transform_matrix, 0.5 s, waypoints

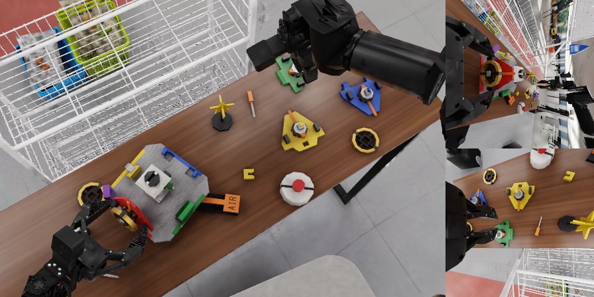R 537 -406 116, -2 -15 -99, 100 -8 0, 24. L 438 99 135, 34 -83 -45, -93 -38 0, 90. Camera 152 51 1089, 31 -18 -93, -51 -86 0
right matrix: 0.083 0.996 -0.017 0.537 0.985 -0.084 -0.149 -0.406 -0.150 -0.005 -0.989 0.116; gripper: 0.024
left matrix: 0.168 -0.926 0.338 0.438 -0.420 -0.378 -0.825 0.099 0.892 -0.003 -0.452 0.135; gripper: 0.090

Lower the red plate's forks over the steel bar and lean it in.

right matrix: 0.083 0.996 -0.017 0.537 0.985 -0.085 -0.149 -0.406 -0.150 -0.005 -0.989 0.116; gripper: 0.023
left matrix: 0.251 -0.926 0.282 0.441 -0.624 -0.378 -0.684 0.092 0.740 -0.004 -0.672 0.133; gripper: 0.074
